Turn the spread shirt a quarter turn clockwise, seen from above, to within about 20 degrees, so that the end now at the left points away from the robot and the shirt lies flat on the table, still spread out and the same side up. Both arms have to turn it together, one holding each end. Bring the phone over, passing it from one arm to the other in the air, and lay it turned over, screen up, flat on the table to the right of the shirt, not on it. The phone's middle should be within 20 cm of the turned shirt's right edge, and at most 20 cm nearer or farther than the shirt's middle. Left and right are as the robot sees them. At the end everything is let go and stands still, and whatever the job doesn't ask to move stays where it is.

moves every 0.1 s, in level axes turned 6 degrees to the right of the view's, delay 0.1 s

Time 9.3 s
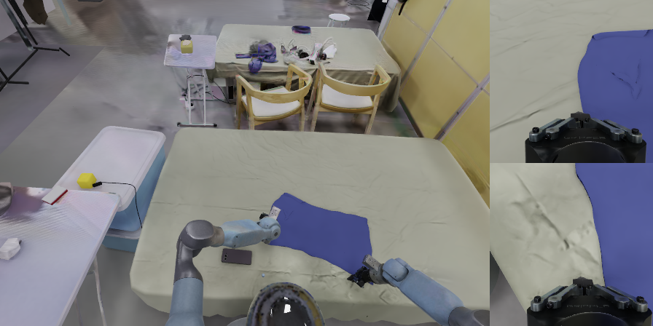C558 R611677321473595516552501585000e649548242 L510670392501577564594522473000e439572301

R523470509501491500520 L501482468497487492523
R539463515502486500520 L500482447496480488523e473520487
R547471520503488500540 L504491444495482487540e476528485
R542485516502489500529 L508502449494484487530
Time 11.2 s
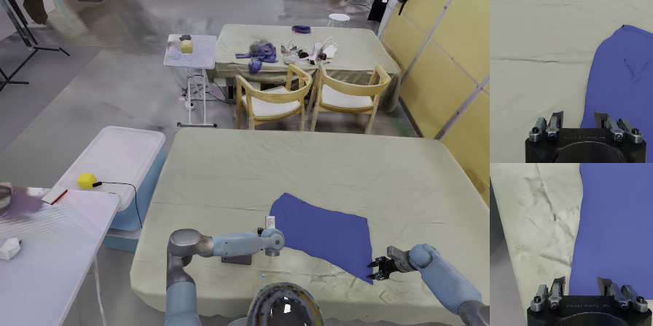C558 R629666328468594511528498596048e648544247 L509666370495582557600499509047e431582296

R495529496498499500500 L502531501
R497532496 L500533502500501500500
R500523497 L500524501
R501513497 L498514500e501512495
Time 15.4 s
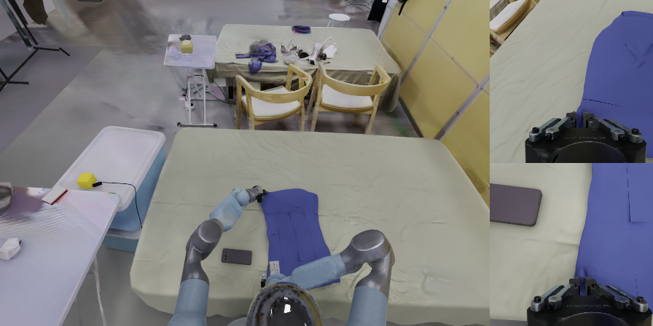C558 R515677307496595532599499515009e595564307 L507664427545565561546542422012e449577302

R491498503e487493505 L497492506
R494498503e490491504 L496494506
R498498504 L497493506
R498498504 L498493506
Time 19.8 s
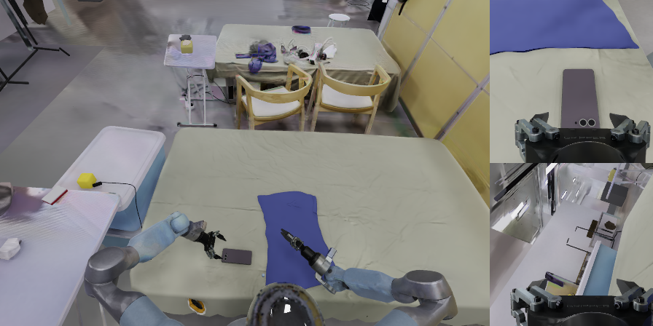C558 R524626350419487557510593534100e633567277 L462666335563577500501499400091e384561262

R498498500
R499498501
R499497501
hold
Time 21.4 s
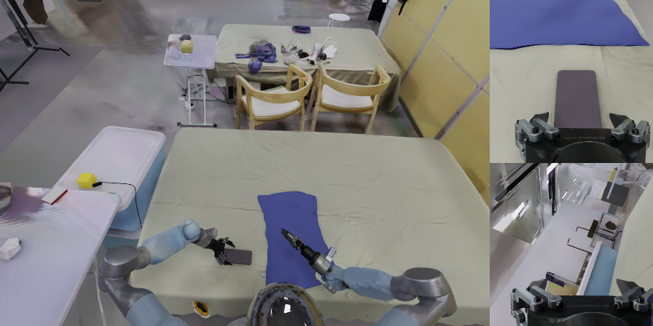C558 R523626351418487556509593535100e633566278 L474679333564577499501498400091e389569268

L501502503501499500460
L500501502501499500460
L500500501500500500460
L500501499500500501460
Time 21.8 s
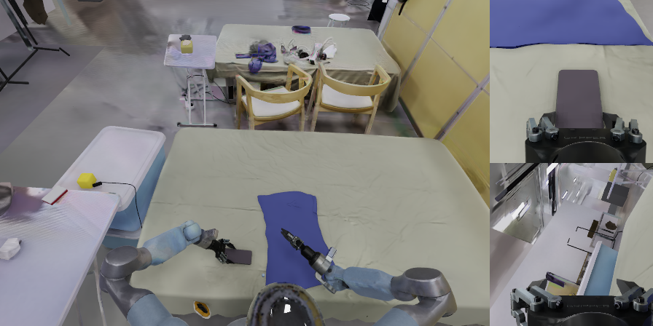C558 R523626351419487557509593535100e633566278 L474679334564577500502498400071e389570268

L501501499500500501460
L501501499500500500460
hold
hold
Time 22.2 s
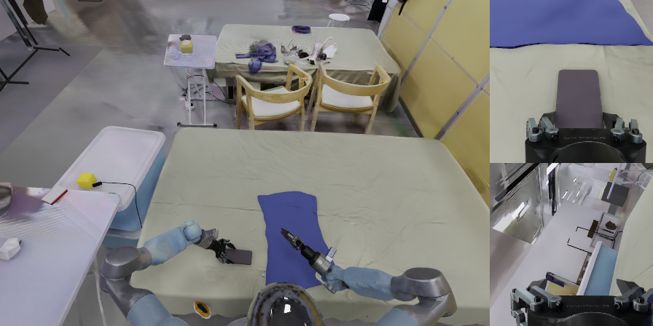C558 R523626351419487557509593535100e633566278 L474679334564577501502499400071e389570268

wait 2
L500494500
L500487500
L503469503499499498490
L508453508499498495490
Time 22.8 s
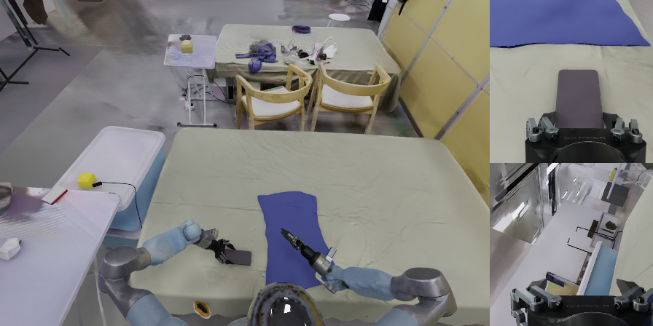C558 R523626351419487557509593535100e633566278 L474676332564577499503496400071e388569267

L513449512494492486490
L514454512488487479490e495511489
L511463514486485478490e497519490
L513465516486485477490
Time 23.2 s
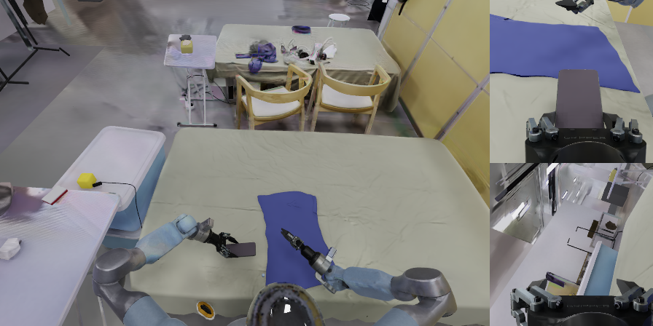C558 R523626351419487557509593535100e633566278 L480657336581559499515478404071e386569264

L516466516486485477490
L517469516486485478490
L520471516486486477490
L521472515486486477490
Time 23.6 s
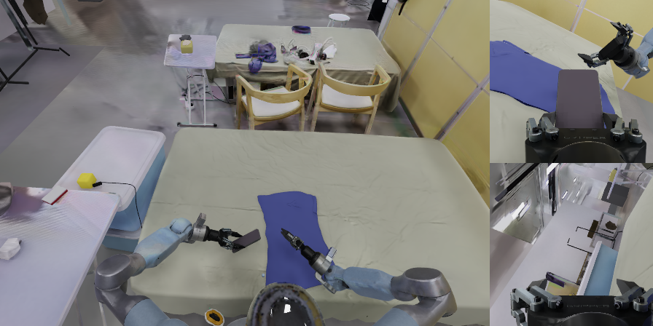C558 R523626351419487557509593535100e633566278 L487644342595530509523452415071e387577261

L521475515486486477490
L522476515486486477490e505528490
L525478513486486477490e507531489
L525478513486486476490
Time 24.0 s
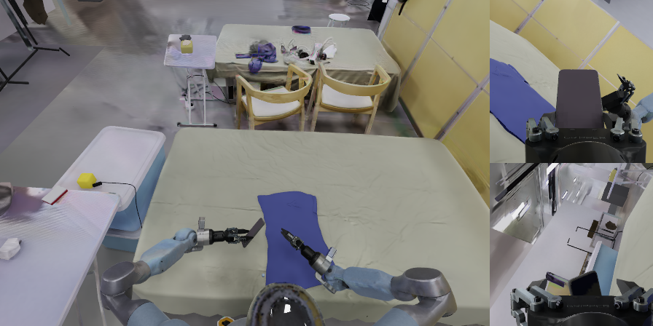C558 R523626351419487557509593535100e633566278 L495635348597502526519428433071e389587259

L524480511486486476490
L524482510486486477490
L523484508486487477490
L522484507486487477490
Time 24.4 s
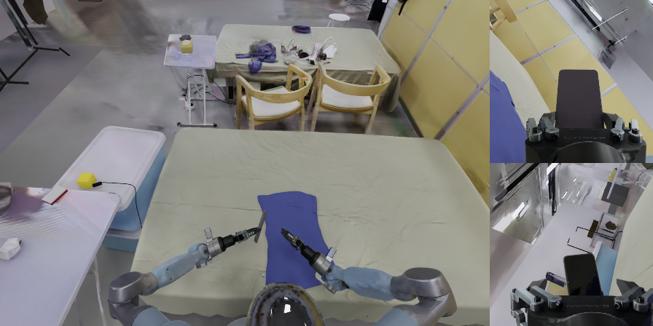C558 R523626351419487557509593535100e633566278 L504629353586479547504412453071e393598254

L517488505488489481490e515530486
L514490502491491484490e514527487
L509490504495494490490
L511492502499498496490
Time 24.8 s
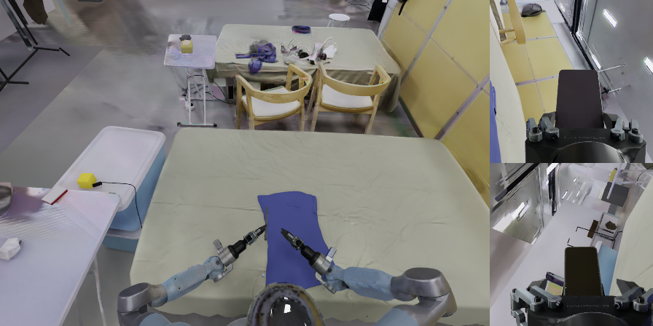C558 R523626351419487557509593535100e633566278 L510628354573470561490406466071e398607251

L504492504
L501494503
L499495502
L499495502
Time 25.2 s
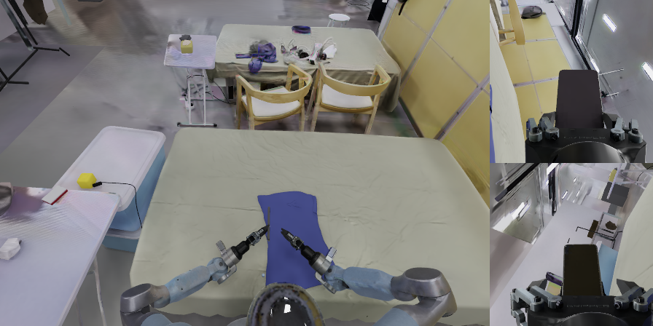C558 R523626351419487557509593535100e633566278 L511627355573469562490407466071e399608251

L499495503
L499496502
L499497501
L500498501
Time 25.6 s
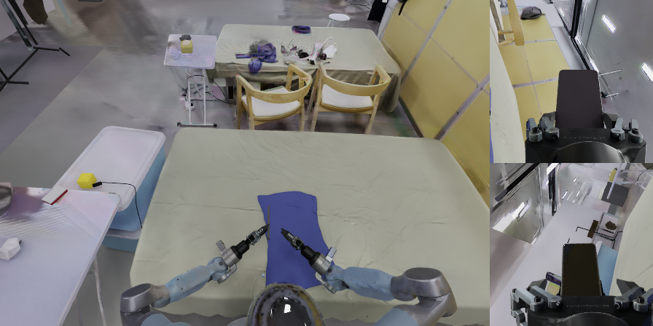C558 R523626351419487557509593535100e633566278 L511626355572469562489407465071e399608251

hold
hold
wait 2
R493499505
R486498510
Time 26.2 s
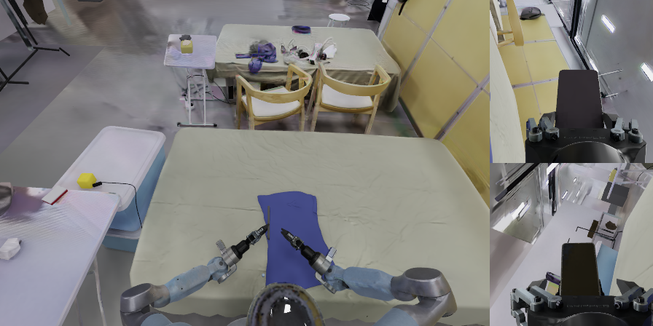C558 R522626351419487557509593535100e631566280 L511625355572469562489407465071e399608251

R477495517
R473494522501501500500
R474494520e480502521
R480496516e483501517
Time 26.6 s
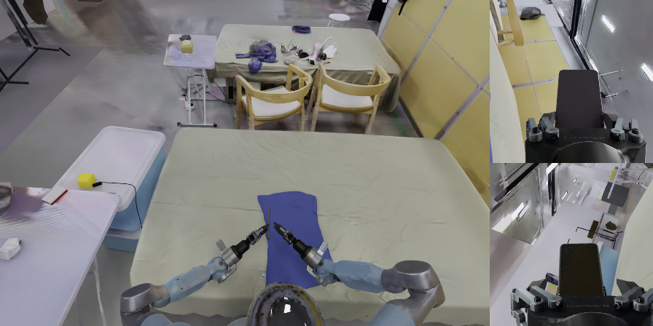C558 R512624358419487557509593535100e626568285 L511625355572469562489407465071e399608251

R489498510
R495499507
R498500504501500500460
R499500503501500500460
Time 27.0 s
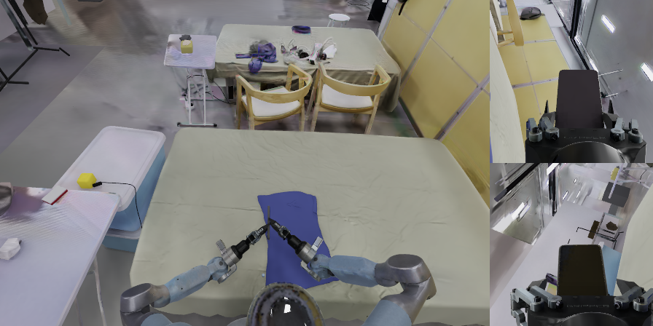C558 R508623361419486557509593536091e623568289 L511625355572469562489407465071e399608251

R501500501500501500460
R501500501500501500460
R501500500500500500460
R501500500500500500460
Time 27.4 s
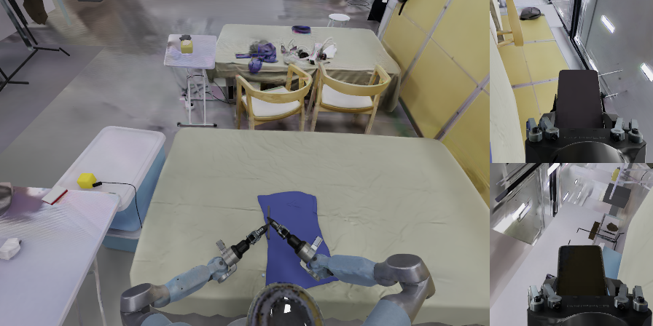C558 R508623361419486557509593536071e623568289 L511625355572468562489407465071e399608251

R501500500500500500460
hold
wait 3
L499500500499500500530
L499500500500500500530
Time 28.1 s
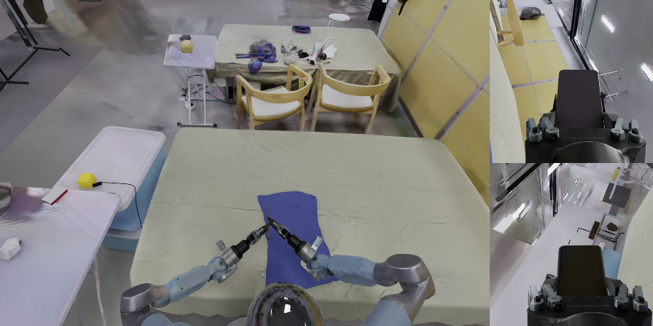C558 R509623361419486557509593536071e623568289 L511625355572469562489407465072e399608251

L499500500500500500527
L501501499500500500510
hold
hold
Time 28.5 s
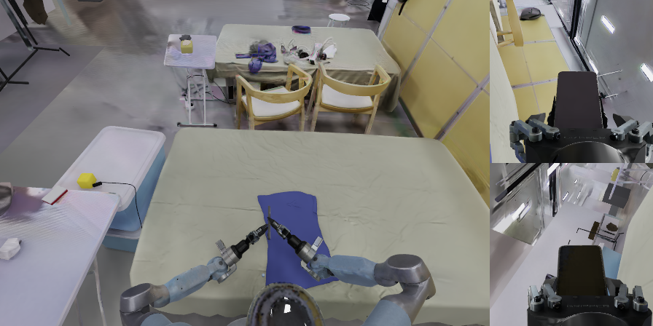C558 R509623361419486557509593535071e623568288 L511625355572468562489407465099e399608251

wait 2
R508499501 L496502496
R518498502 L492504493
R541500506500501489490 L481507488
R556503508499502477490 L474508483
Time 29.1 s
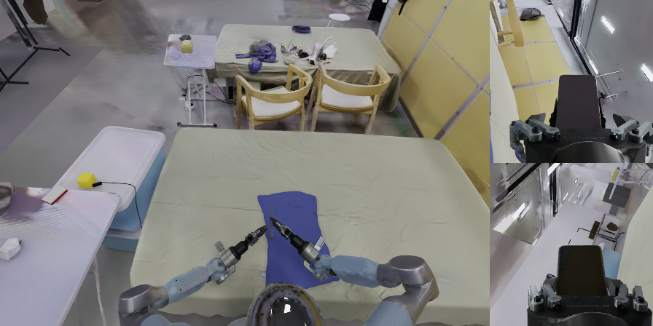C558 R516625361418492556515593535071e628563284 L507626353572468562489407465099e397607249

R566501512499504473490 L468509483
R563502511499503473490 L466508484
R565507513500502474490 L463506487e486492478
R566508516500502475490e520484462 L462505490e487492478
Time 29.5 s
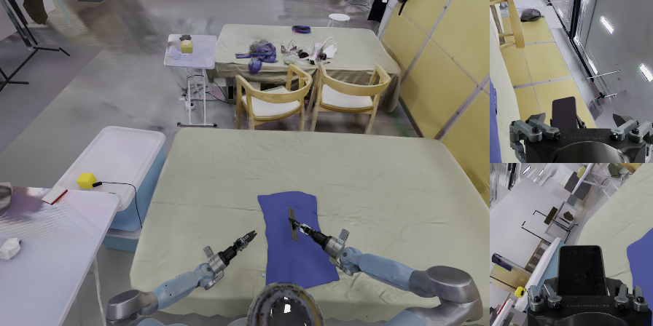C558 R542628365423525559551579533071e639548270 L494629346572468561489407465099e391603242

R567514518500503475490e515491468 L464503494
R567514520500504475490 L467503497
R565519519500503475490 L477502499
R565521520500503475490 L484501500
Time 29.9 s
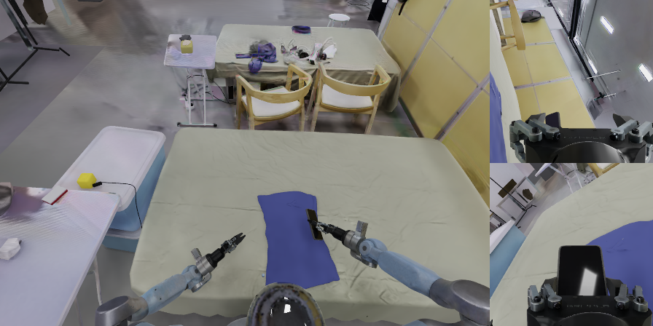C558 R568636372440552561578555530071e643543261 L482630344572468562489407465099e388600237

R564527519499503474490 L492500500
R561530519499503473490 L495500501
R557536518499503472490 L497500501
R555540516499503471490 L498499501
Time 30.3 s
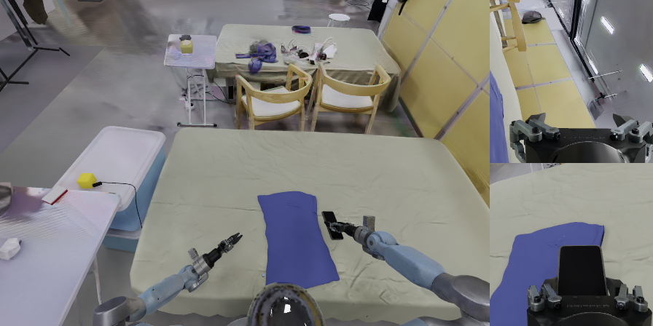C558 R593649379467571562594521526071e641541265 L481630344572468562489407465099e387599237

R547548513499502479490e485509529 L498500501
R541553512499501487490e485520529
R533553507499501493490
R522545506
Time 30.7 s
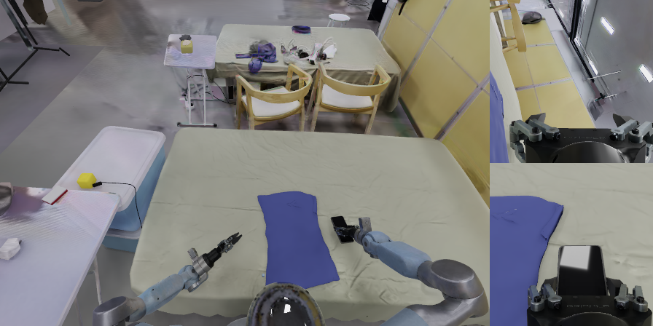C558 R608668384484577561597500525071e635544275 L480630344572468562489407465099e387599237

R513532503
R509522502
R504511502
R501506502
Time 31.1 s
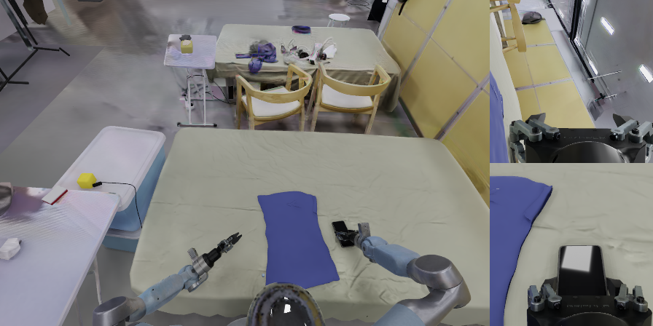C558 R611678384485578561597500525071e632550280 L480630344572468562489407465099e387599237

R501502502
hold
hold
hold
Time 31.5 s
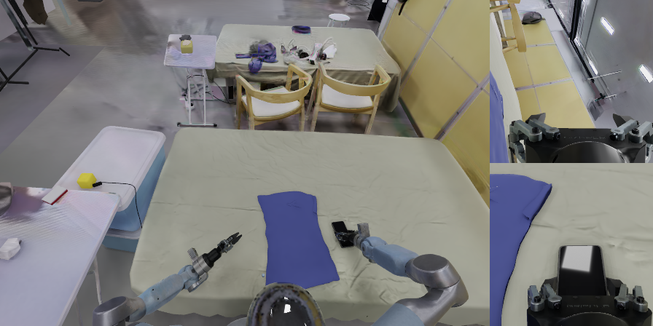C558 R611679384485578561597500524071e631551281 L480630344572468562489407465099e387599237

R501500500500501500522
R501500500500501500522
R500500500500500500520
R500501499500500500507
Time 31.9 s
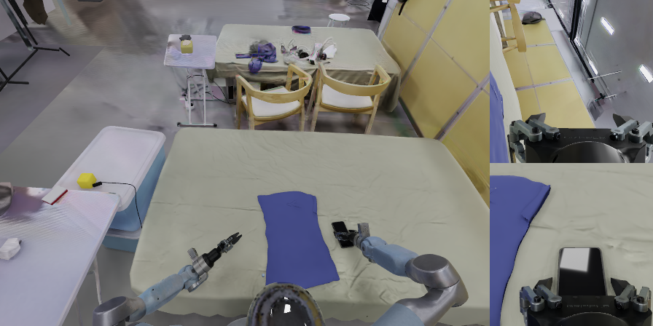C558 R612679385485577562597500524091e631551281 L480630344572468562489407465099e387599237

hold
hold
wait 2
R501491497
R501482496
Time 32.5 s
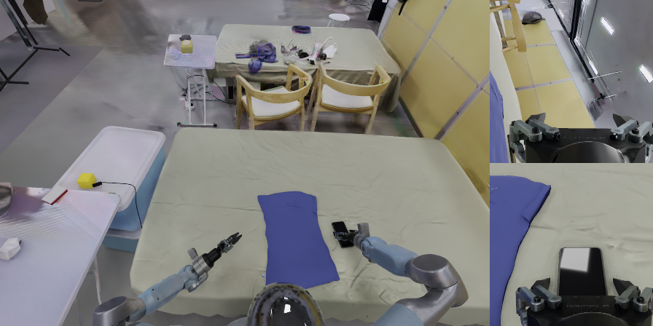C558 R612678384485578561597500524092e633549279 L480630344572468562489407465099e387599237

R503461490
R503447482
R503446477
R500452475
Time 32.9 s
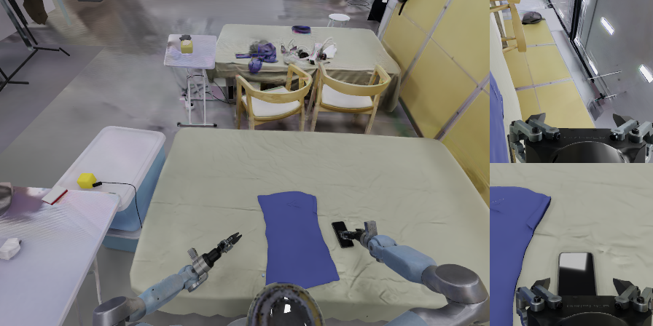C558 R615661378486578561597499523092e640543267 L480630344572468562489407465099e387599237

R500468480
R499479488e512506469
R499491494e507506484
R499495499
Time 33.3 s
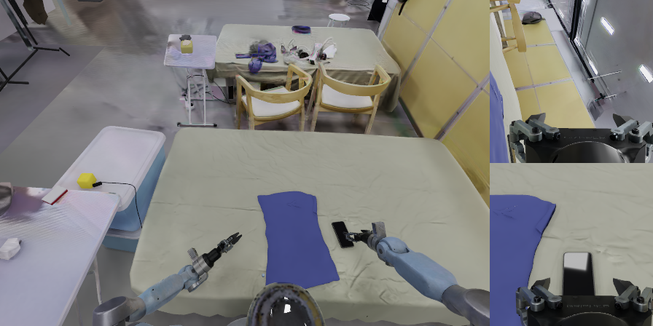C558 R615652371485578561597500524092e646542254 L480630344572468562489407465099e387599237

R498497501
hold
hold
hold
